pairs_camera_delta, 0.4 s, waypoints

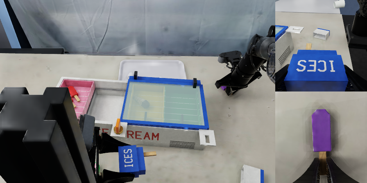R 330 -2 871, -8 55 83, 95 -21 23, 8. L -24 152 528, 96 13 26, 10 69 -72, 63. Camera 592, 0 -75 -66

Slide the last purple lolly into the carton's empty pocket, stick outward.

R: position x=-53 y=-71 z=-103 rotation rx=+5.0 ry=-10.7 rz=-13.0 grip=-8 | L: grip=-40
